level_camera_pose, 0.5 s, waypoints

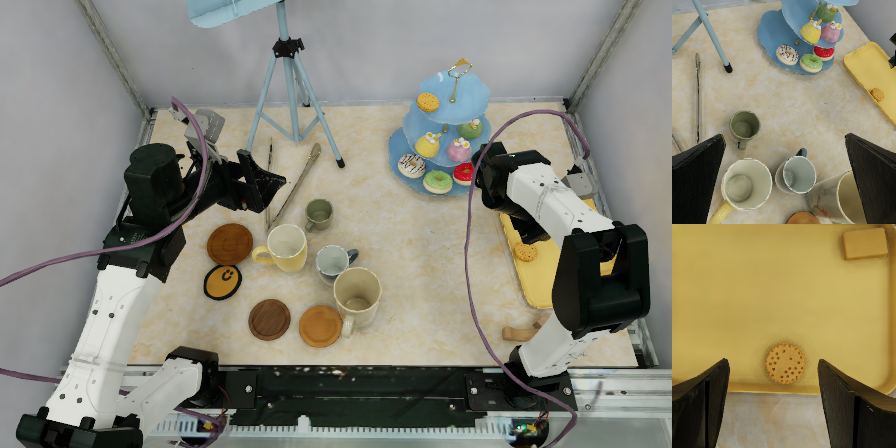R 390 827 464, 80 59 10, 12 1 -99, 63. L -148 625 452, 63 25 74, 77 -37 -53, 89. Camera 950, -3 87 49, 100 4 0
R597707366580559510512501401063 L463656363563525574577463447089

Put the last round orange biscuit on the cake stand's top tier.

R597715364579561508510499401064
